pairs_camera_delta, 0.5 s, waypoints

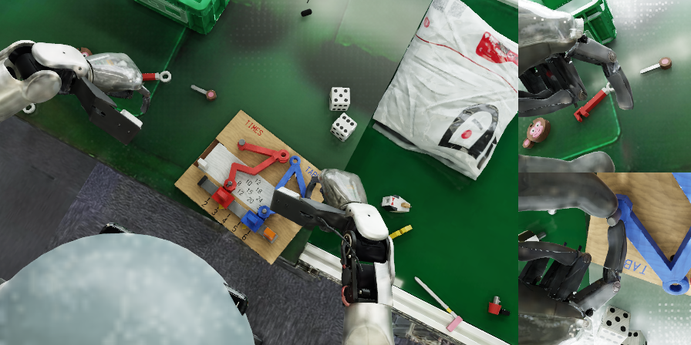R 100 56 1138, -38 25 89, 4 -96 29, 7, tips 89 107 102, 39 127 128, 15 103 70, -4 109 76, -20 104 68. L -250 -113 1064, 2 55 83, -80 51 -31, 38, tips 96 -103 97, 41 -149 134, 15 -102 70, -3 -112 70, -17 -107 70. Camera 1157, 0 -27 -96

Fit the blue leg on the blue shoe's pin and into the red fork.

R: position x=-4 y=-10 z=+3 rotation rx=-0.5 ry=-1.6 rz=-6.3 grip=-7 thumb thumb_x=+0 thumb_y=+0 thumb_z=+0 index index_x=+0 index_y=+0 index_z=+0 middle middle_x=+0 middle_y=+0 middle_z=+0 | L: rotation rx=+0.0 ry=+0.0 rz=+0.1 grip=+5 thumb thumb_x=+0 thumb_y=+0 thumb_z=+0 index index_x=+0 index_y=+1 index_z=+0 middle middle_x=+0 middle_y=+0 middle_z=+0
